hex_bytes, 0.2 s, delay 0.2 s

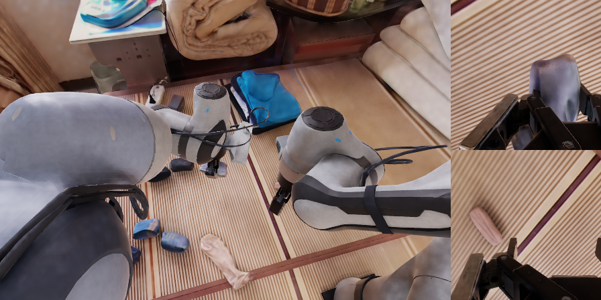R 168 660 278, -1 100 -3, -60 -2 -80, 88. L -33 700 400, 0 100 0, -18 0 -98, 43. Camera 794, 0 83 56, 100 0 0

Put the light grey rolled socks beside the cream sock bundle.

8CC6D37E57F58098500009577877FF7EE80B830F4C
